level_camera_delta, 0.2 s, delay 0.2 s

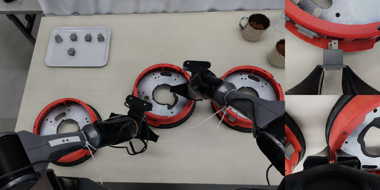R 126 790 331, 3 96 27, -99 0 11, 8. L -62 787 220, 15 94 31, 88 2 -47, 23. Camera 853, -6 92 39, 100 7 0

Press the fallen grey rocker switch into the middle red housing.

R500509492497499499492 L501499502498505498493
